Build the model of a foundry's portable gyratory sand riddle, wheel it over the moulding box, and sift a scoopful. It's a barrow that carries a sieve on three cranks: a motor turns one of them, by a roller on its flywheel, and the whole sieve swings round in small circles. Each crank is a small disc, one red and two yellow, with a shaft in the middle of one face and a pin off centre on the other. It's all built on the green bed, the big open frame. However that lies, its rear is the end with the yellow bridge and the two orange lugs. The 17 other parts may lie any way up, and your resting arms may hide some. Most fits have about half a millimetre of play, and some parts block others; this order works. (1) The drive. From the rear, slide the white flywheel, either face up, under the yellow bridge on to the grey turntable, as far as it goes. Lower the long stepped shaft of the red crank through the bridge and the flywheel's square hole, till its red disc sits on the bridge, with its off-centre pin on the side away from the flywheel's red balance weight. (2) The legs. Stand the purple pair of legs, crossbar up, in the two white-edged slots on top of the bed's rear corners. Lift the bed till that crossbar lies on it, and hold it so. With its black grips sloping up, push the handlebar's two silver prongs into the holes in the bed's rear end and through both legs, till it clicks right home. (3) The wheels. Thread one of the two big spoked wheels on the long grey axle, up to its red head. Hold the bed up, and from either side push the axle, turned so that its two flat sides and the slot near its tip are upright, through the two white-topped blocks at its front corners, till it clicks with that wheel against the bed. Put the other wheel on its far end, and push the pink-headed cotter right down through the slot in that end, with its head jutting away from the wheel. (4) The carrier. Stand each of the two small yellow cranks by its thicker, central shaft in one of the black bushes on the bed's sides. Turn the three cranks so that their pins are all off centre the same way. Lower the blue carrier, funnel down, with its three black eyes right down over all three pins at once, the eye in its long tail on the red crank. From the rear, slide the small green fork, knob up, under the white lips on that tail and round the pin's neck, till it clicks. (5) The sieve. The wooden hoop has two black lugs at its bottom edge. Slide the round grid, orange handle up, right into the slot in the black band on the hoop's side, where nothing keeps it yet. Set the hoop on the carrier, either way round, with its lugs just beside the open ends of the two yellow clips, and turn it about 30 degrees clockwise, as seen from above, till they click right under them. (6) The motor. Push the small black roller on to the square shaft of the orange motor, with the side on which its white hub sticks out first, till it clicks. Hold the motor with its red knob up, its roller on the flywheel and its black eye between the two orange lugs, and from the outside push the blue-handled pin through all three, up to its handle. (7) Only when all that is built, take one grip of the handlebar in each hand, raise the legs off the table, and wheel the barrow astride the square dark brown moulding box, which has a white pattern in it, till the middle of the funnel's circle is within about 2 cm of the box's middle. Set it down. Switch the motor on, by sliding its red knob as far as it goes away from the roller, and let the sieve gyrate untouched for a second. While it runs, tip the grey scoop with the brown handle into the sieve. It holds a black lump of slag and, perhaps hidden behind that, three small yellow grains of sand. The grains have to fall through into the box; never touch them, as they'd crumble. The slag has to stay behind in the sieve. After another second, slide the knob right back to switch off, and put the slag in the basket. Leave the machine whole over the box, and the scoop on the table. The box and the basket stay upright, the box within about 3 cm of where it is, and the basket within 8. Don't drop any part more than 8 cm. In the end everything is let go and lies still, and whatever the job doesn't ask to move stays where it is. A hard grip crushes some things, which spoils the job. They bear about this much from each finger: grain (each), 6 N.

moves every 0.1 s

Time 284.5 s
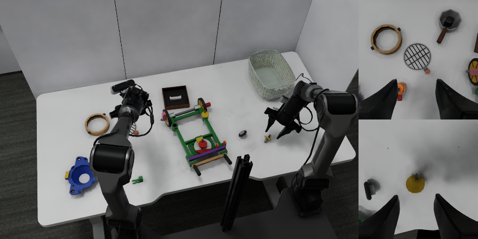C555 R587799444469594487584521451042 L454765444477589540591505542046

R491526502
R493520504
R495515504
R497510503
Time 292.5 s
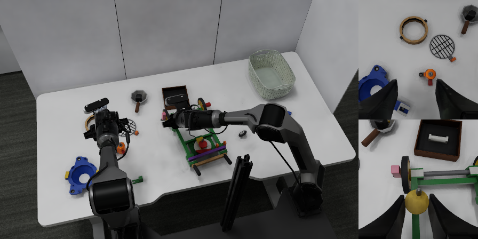C555 R496787454477578558594502535028 L437762424480587544591500542046

R494506499
R494505499
R494504499
R494504499
R494505499
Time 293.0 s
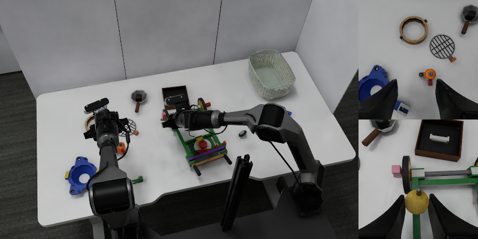C555 R495787454476578558594502535028 L437762424480587544591500542046

R496504499
R497502499
R499501500
hold
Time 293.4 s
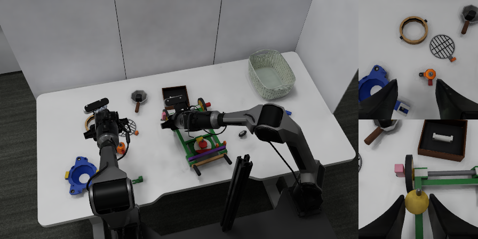C555 R494788454475578558593502537028 L437762424480587544591500542046

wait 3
R501503500499500499490
R500505500498500498490
R500507500497500498490
R501508501495501498490
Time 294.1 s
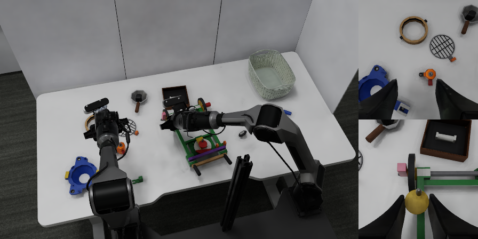C555 R493789453475578557592501539028 L437762424480587544591500542046

R503506500496502498490
R504503501497502499490
R505502502498503499490
R505501502498503499490
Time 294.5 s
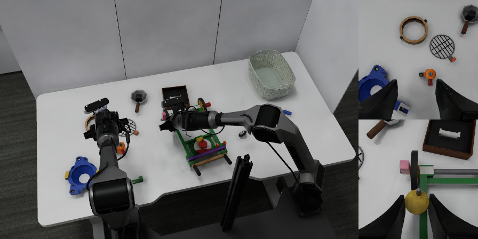C555 R492790453475580555592502539028 L437762424480587544591500542046

R505501502499503499490
R505502501
R504501501
R502501501
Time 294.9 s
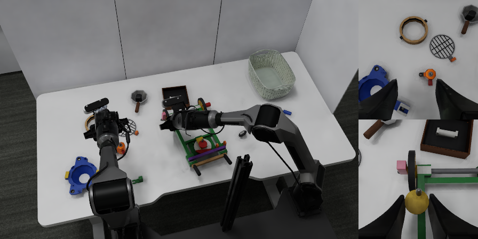C555 R493790453476580555592501538028 L437762424480587544591500542046

hold
hold
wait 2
R501501499
R501502499499499501490
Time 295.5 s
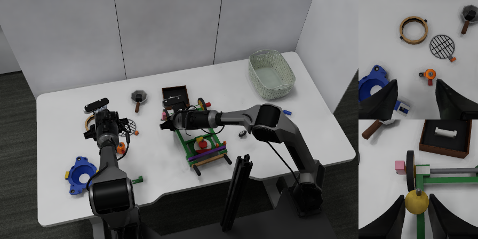C555 R493790453477580555593501537028 L437762424480587544591500542046

R501503499
R501503499
R500502499
R498502499
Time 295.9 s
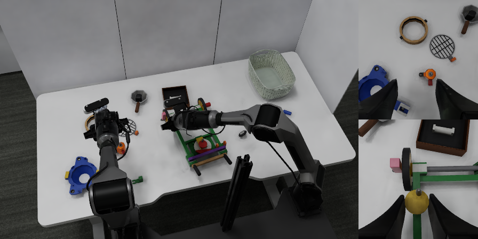C555 R495792454478581555593501537028 L437762424480587544591500542046

R498502499
R498502499
R498502499
R498501499
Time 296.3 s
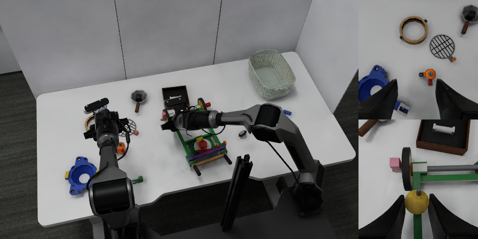C555 R495792454478581554593502536028 L437762424480587544591500542046

R498501499
R498501499
hold
hold
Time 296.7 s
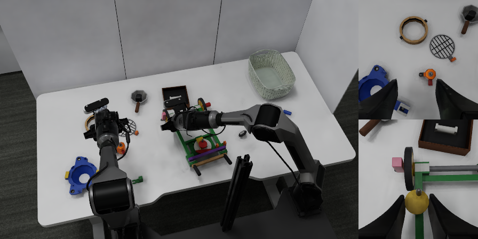C555 R494792453476581554593502537028 L437762424480587544591500542046

R500501500
R500502500
R500504500
R500506500
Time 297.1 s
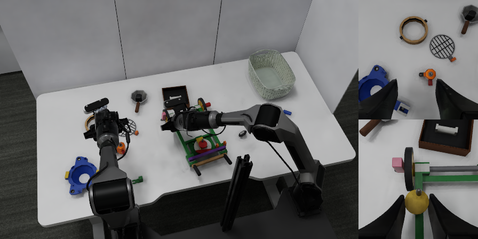C555 R494792453476580554593502538028 L437762424480587544591500542046

R500508499
R500510499
R500512499
R501512499
